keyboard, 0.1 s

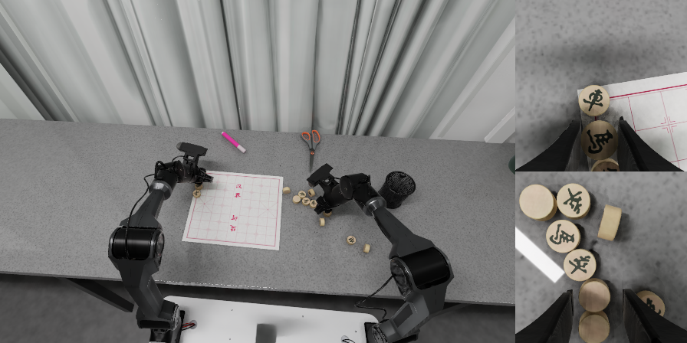R 222 868 469, -17 96 22, 75 -2 66, 36. L -200 867 581, 15 85 51, 95 1 -30, 25. Camera 905, 0 82 57, 100 0 0

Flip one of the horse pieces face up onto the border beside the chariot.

R> f1 x1 L> f2 x7
